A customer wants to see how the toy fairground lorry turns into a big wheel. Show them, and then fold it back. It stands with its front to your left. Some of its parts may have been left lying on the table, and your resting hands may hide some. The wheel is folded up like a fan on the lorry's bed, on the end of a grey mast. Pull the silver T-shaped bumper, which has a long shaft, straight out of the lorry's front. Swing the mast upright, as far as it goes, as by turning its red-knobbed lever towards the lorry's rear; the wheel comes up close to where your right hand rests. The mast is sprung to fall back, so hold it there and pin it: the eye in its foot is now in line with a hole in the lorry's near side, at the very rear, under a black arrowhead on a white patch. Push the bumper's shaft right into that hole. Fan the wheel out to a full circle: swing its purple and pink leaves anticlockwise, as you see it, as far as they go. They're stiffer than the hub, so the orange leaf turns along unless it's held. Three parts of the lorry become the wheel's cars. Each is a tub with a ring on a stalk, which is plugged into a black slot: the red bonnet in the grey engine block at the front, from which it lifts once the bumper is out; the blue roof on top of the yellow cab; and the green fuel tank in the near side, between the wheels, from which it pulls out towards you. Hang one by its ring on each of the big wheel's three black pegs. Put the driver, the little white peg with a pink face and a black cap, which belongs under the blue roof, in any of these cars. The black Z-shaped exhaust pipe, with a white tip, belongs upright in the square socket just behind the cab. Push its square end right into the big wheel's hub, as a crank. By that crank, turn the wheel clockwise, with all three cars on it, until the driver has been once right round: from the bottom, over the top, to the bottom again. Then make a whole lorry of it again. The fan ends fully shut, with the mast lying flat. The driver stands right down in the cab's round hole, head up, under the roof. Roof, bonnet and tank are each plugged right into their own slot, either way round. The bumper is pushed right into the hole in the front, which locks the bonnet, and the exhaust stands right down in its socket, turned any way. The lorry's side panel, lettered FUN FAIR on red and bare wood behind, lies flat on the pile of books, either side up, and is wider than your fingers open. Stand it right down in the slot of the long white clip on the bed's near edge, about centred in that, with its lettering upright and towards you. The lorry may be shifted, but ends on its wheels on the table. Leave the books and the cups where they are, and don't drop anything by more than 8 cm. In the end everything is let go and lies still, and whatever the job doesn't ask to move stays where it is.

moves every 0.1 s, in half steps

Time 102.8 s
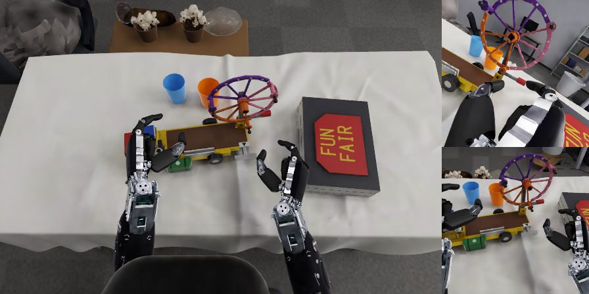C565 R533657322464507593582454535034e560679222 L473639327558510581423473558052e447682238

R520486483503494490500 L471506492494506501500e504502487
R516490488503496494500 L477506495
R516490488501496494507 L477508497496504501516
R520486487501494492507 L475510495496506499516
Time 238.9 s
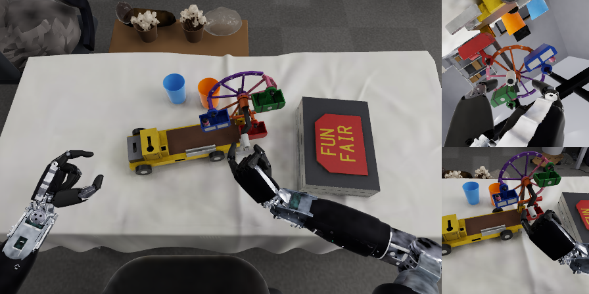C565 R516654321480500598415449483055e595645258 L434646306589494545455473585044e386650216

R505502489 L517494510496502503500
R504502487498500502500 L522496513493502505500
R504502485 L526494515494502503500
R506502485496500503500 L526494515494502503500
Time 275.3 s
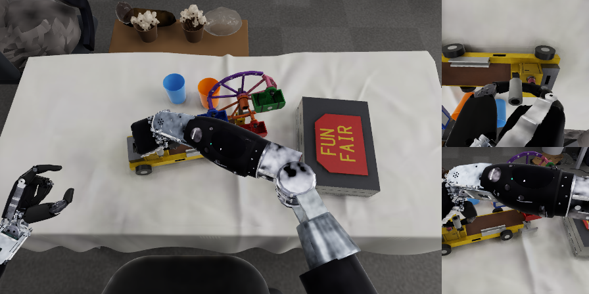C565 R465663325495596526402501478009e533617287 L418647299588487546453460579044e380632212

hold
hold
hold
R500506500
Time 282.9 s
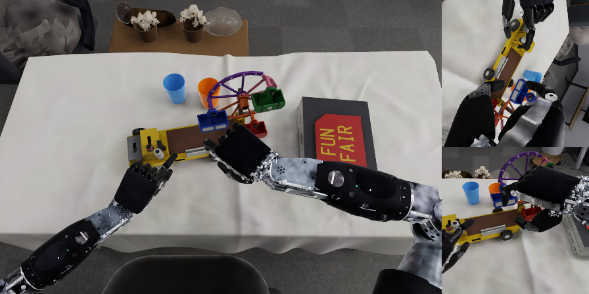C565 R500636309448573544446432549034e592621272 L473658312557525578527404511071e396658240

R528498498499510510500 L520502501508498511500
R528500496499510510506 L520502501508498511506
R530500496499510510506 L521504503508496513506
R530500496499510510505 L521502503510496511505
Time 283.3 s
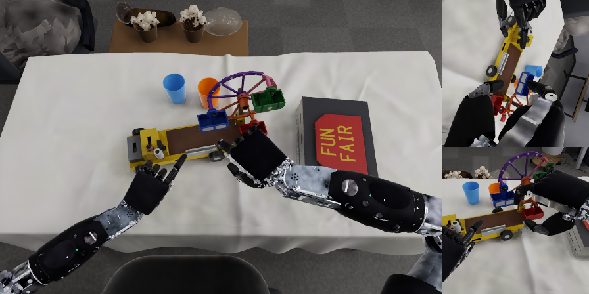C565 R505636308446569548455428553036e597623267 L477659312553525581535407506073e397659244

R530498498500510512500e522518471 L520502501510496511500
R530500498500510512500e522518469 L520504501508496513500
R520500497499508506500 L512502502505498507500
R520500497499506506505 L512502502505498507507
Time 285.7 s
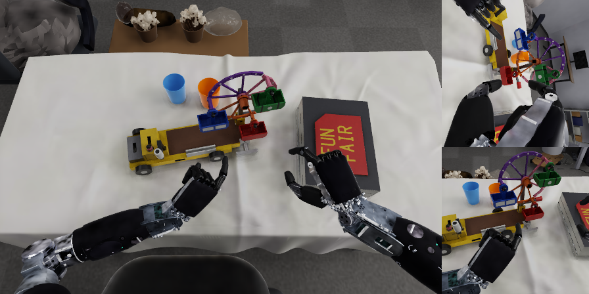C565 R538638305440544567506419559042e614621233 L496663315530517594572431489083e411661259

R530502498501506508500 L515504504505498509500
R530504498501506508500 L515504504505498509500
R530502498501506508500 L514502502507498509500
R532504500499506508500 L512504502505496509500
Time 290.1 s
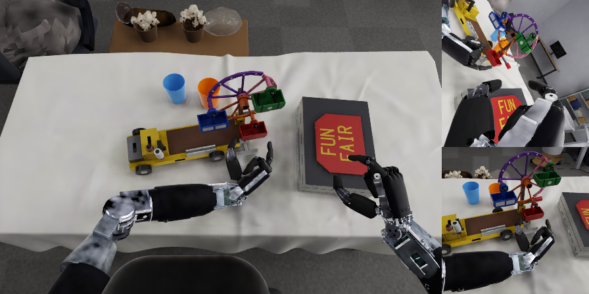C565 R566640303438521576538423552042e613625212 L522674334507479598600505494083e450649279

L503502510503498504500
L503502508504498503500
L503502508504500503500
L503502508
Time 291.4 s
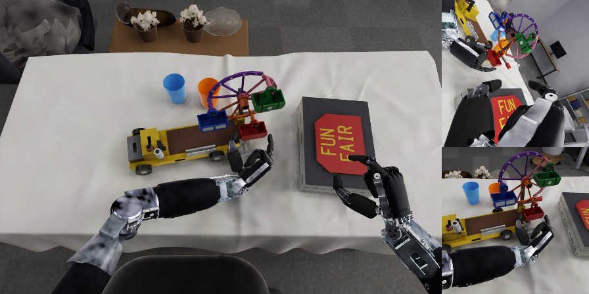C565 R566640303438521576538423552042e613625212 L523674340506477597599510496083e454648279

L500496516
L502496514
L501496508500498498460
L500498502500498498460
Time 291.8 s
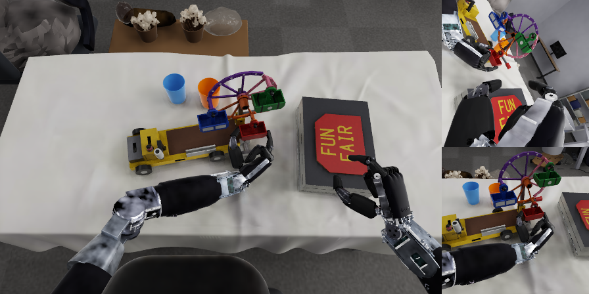C565 R566640303438521576538423552043e613625212 L523674342506477597599510496073e455648279

L500500500500500500460
L498500500500500500460
L498500500500500500460
L499498496
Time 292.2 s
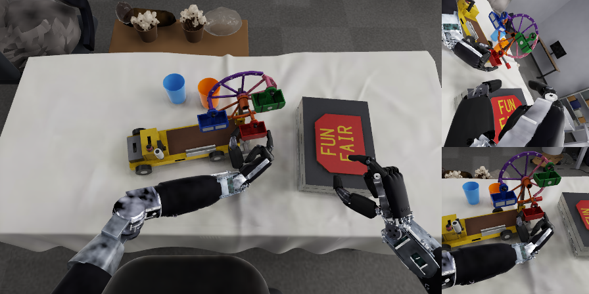C565 R566640303438521576538423552043e613625212 L523674342506477597600509496073e455648279

L501496492
L501496492
L501496494e499488506
L501496492e499488506
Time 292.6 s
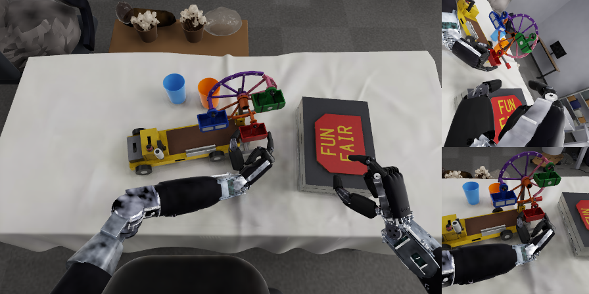C565 R566640303438521576538423552043e613625212 L523673340505477597600509497073e454647280

L503494494
L501498496
L501498494
L501500492
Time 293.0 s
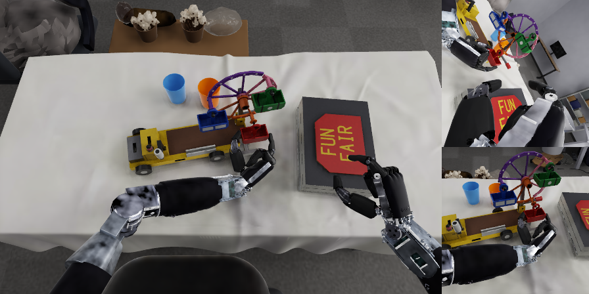C565 R566640303438521576538423552043e613625212 L524672339506477597600509496073e454646280

L501500492
L501500492
L501500490
L501500490
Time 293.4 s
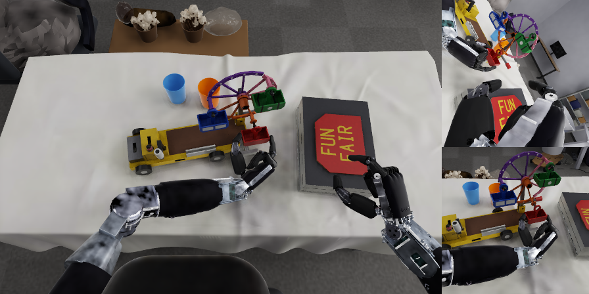C565 R566640303438521576538423552043e613625212 L524672337506477597600509496073e454646280

L499502492
hold
hold
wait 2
L493494493497500494490
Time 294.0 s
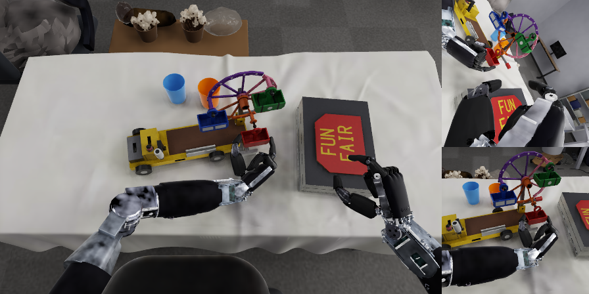C565 R566640303438521576538423552043e613625212 L524672336506477597600509496073e453646280

L486488486494500489490
L483484482494500487490
L483486482494500487490
L486486484494500487490
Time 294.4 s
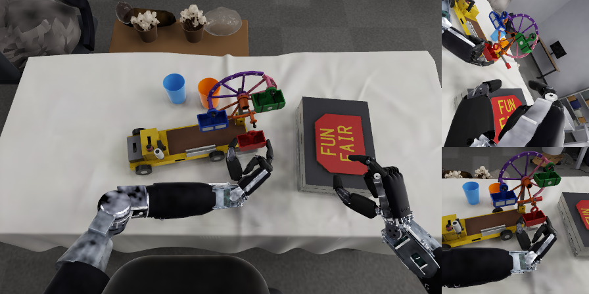C565 R566640303438521576538423552043e613625212 L521669332504481598600500496073e447646281

L484486486492500487490
L482486484492502485490e467514494
L482486484492500485490e466518490
L480488485490500487490
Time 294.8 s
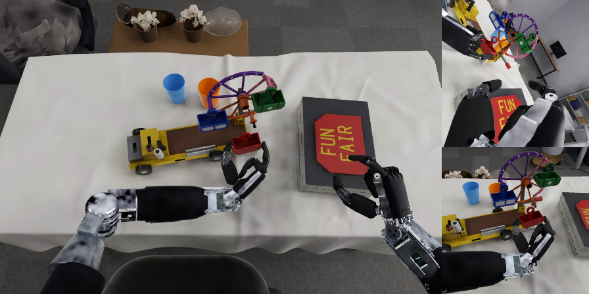C565 R566640303438521576538423552043e613625212 L517666329503486599599489496073e441647280

L482486484492500487490
L480486487490500487490
L482486486488500485490e470518486
L480484487490500485490e469524482
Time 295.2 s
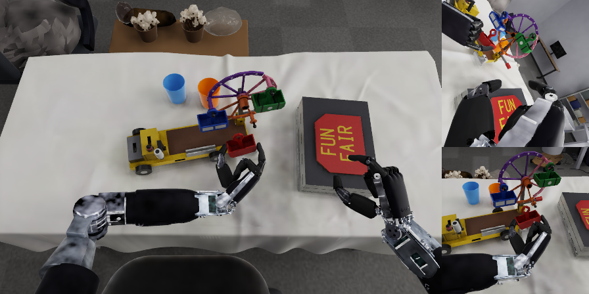C565 R566640303438521576538423552043e613625212 L514663326502493600598479497073e436649279

L480488485488500485490
L485488490490502489490
L483488490490502489490
L480486489488500485490e473522481
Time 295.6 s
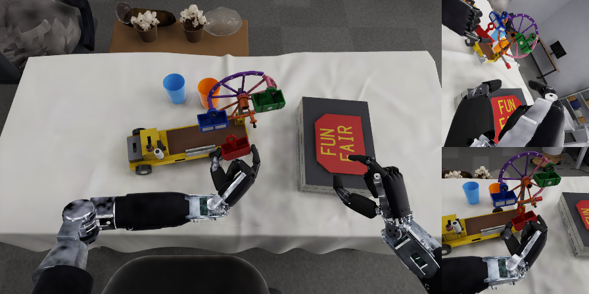C565 R566640303438521576538423552043e613625212 L510660323503500600596471498073e430651277

L478484487488500485490e474528475
L478488487486502486490
L485492494491502491490
L485490494491500491490
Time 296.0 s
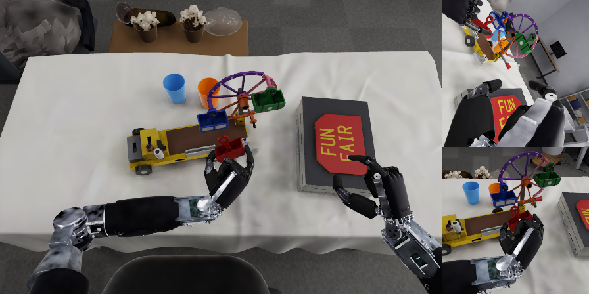C565 R566640303438521576538423552043e613625212 L506658321504508600593463500073e426654273

L481486491486500488490e481522476
L476484489486502486490e478526473
L479490491486502486490
L479488493484502486490
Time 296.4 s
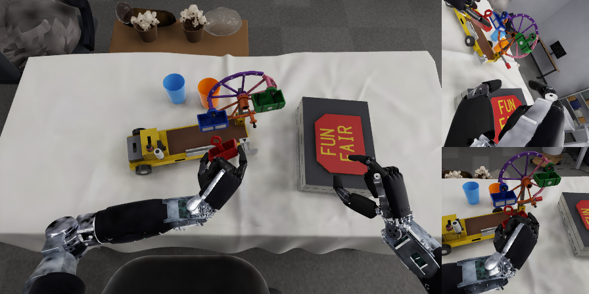C565 R566640303438521576538423552043e613625212 L502655319506518598589454503073e422657269

L477486491484502486490
L475484491484502486490e481516476
L481488494486502488490e489518477
L479490495484500488490
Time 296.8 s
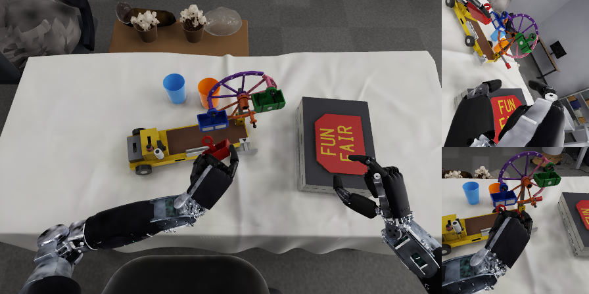C565 R566640303438521576538423552043e613625212 L498652317510529595584446508073e418659266

L477486495482502486490
L475484495482502486490
L481490496488502489490
L480490499487502490490
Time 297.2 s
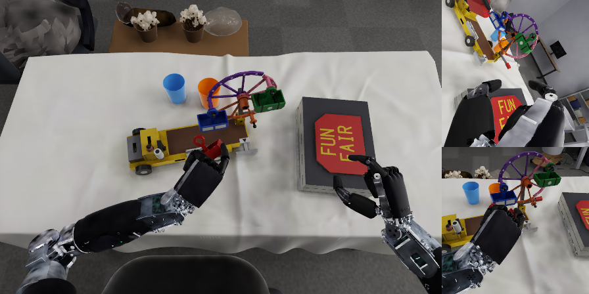C565 R566640303438521576538423552043e613625212 L494650316514539591579440513073e415659263

L475488497482502486490
L473484498482502486490e489512479
L484492498489502491490e496512484
L484492498487502490490
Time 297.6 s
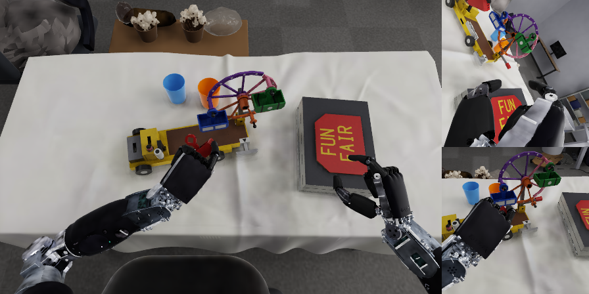C565 R566640303438521576538423552043e613625212 L489648316519548585574436519073e412661260

L478490499480502487490
L472486502480502485490
L484492500489500491490
L484492500489500491490
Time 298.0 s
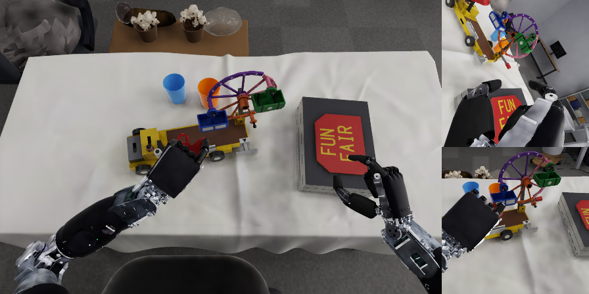C565 R566640303438521576538423552043e613625212 L485646315525556579569433526073e410661258

L478490501482502486490
L472488504480502485490
L472490504480500485490
L470490504478500485490
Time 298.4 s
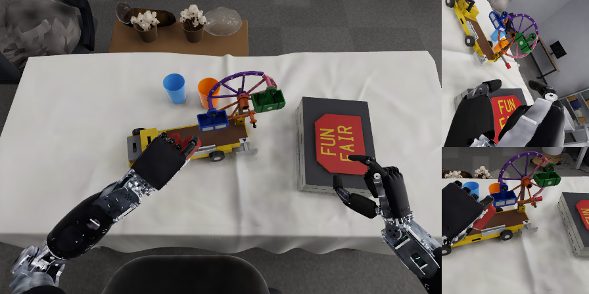C565 R566640303438521576538423552043e613625212 L480644316533565569562430536073e408661256

L472490504480502487490
L473490506480500487490
L473492508478500485490e481486496
L475494507480500485490e477482497
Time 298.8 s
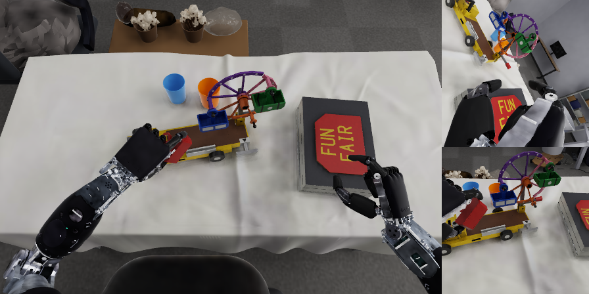C565 R566640303438521576538423552043e613625212 L475643316541571557555431547073e406660255

L471492510482498484490
L471492510480498485490
L473496510480498487490
L475496509480498485490e481484496
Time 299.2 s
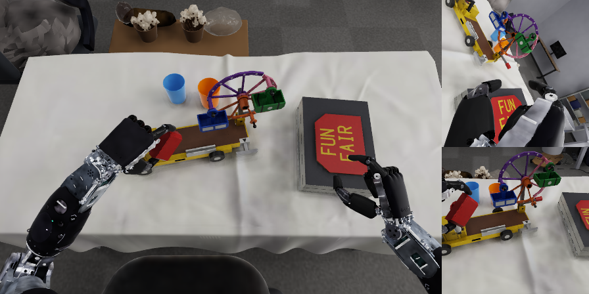C565 R566640303438521576538423552043e613625212 L470641318549574546547433557073e404659254

L473496512479498483490e477480497
L471494512482496484490
L473496512482496484490
L473498512479496483490
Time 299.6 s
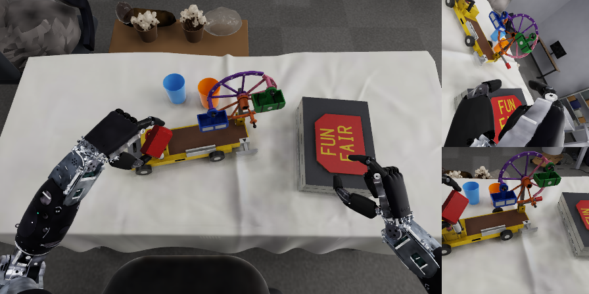C565 R566640303438521576538423552043e613625212 L464640320558573536538437568073e401656253

L475498511482496484490e483484496
L476500513481494482490e479480495
L472502516479492483490
L476500513482494484490
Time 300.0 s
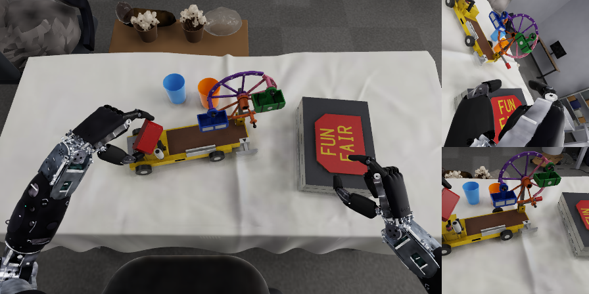C565 R566640303438521576538423552043e613625212 L459640322566570528527443577073e399654253

L476502513483494482490
L476504513481492480490e489492493
L476506513481490482490e485488494
L474506516484490484490
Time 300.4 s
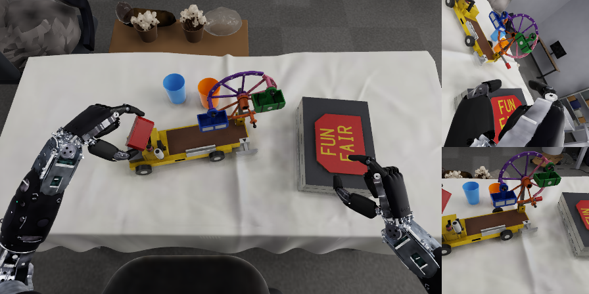C565 R566640303438521576538423552043e613625212 L455641325573564523516451585073e398654252

L476508515485490480490
L478508513485490482490
L480510513485488482490e495500493
L478512515485488480490e495500493
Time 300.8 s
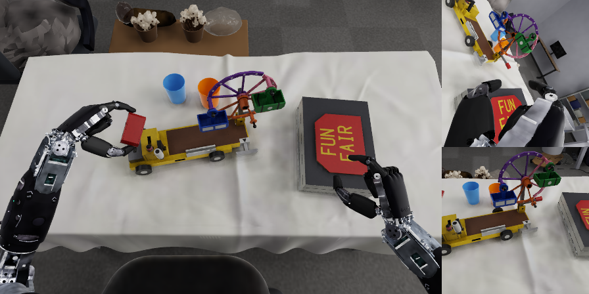C565 R566640303438521576538423552043e613625212 L450643328580556523503459591073e398655250

L478514515485488482490
L480516513487486482490
L482518513487486480490
L482520513487486480490
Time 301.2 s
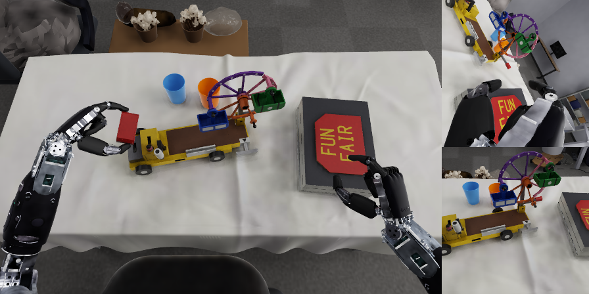C565 R566640303438521576538423552043e613625212 L446646330585546525489468594073e399658248

L484522512489486481490
L485524510489486481490
L487524508489484481490
L491518505492490489490
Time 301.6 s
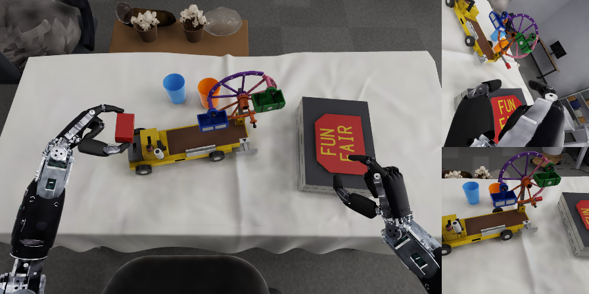C565 R566640303438521576538423552043e613625212 L443650332587538531476477594073e402662246

L494518503495492491490
L494520503494490489490
L496524503494490489490
L496522503495490491490
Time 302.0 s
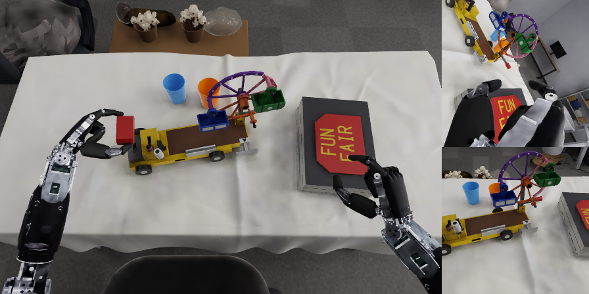C565 R566640303438521576538423552043e613625212 L443655333587533535469482593073e404665244

L496520501495492491490
L496516501495494491490
L496510503497496494490
L498508500497496496490
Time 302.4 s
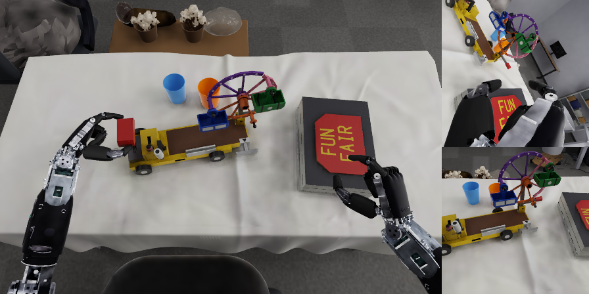C565 R566640303438521576538423552043e613625212 L442657333588530538465486593073e405667243

L500510498497496496490
L502512498497496496490
L502510498497496496490
L500510498
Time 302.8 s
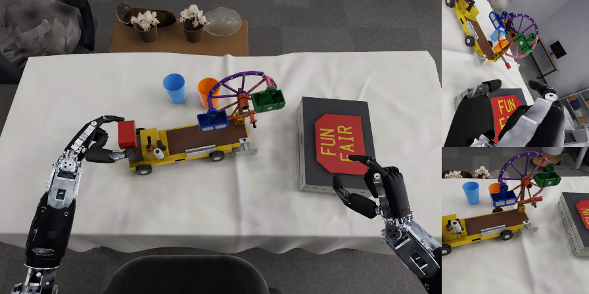C565 R566640303438521576538423552043e613625212 L442660332587529539463488592073e406668241

L500508500497496496490
L500508500497496496490
L500510498499496496490
L500508498499496496490
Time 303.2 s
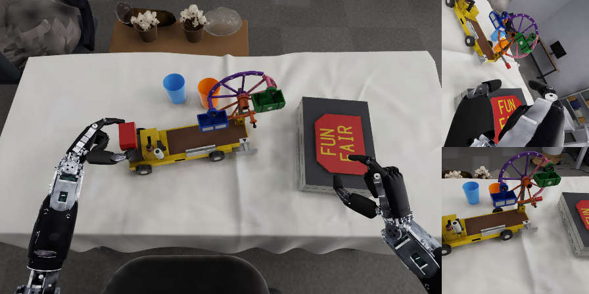C565 R566640303438521576538423552043e613625212 L442662332587528541460490591073e407669240

L502508498
L500508500497498496490
L500508500497496496490
L500510500497496496490
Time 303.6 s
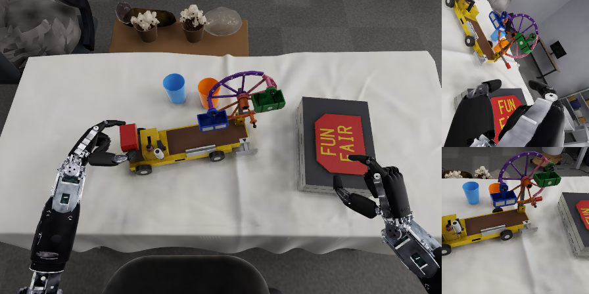C565 R566640303438521576538423552043e613625212 L442663332587526542458492591073e408670239

L500508498
L500504500
hold
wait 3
L498504500500498498490
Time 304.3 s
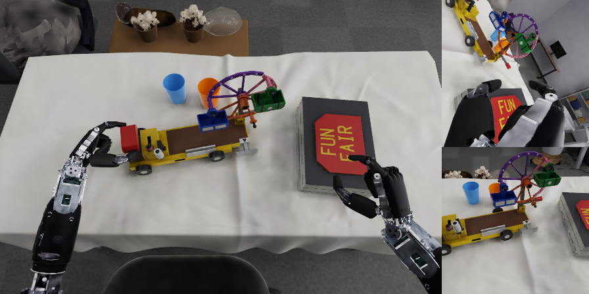C565 R566640303438521576538423552043e613625212 L443664332587526543457493590073e408670239

L498506500499498496490
L496510499
L496508499499500496490
L498508500
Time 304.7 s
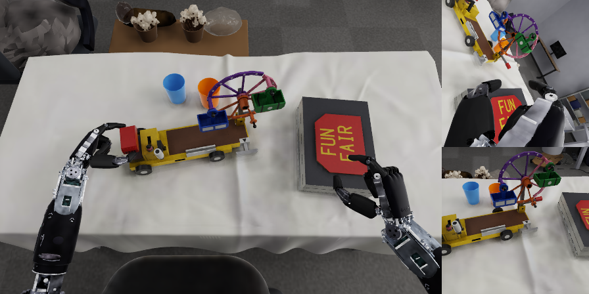C565 R566640303438521576538423552043e613625212 L442666332587524543457494590073e409671238

L500510500
L500510500
L500510500
L500508500
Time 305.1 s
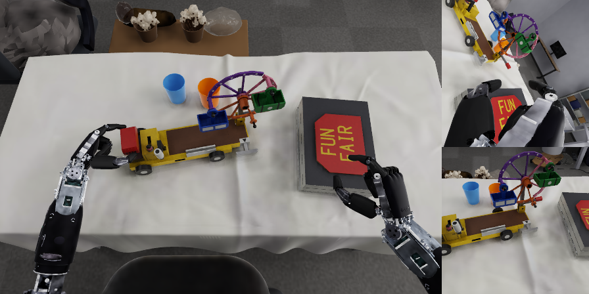C565 R566640303438521576538423552044e613625212 L442667332587523543457494590073e409671238

L500504500
hold
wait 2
L502508500
L500514500
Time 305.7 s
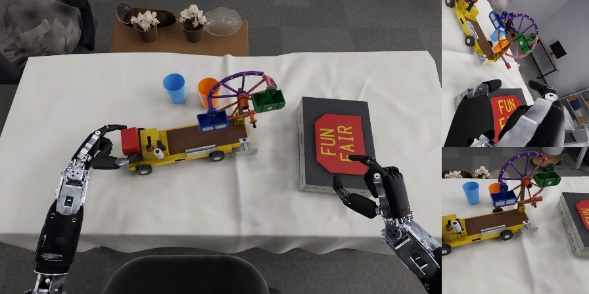C565 R566640303438521576538423552044e613625212 L442668332587523543457494590073e410671238

L500516498
L500514500
L500510500
L500508500
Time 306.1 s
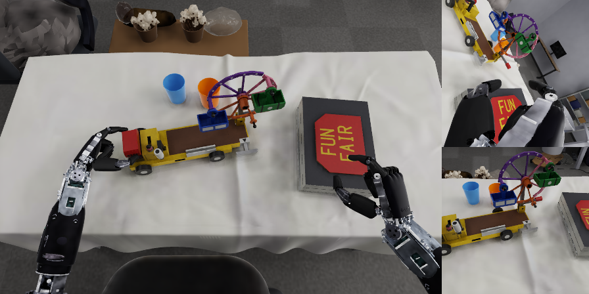C565 R566640303438521576538423552044e613625212 L442671332587523543457495590073e410672238

L500508500
L500510500
L502510500
L500510500
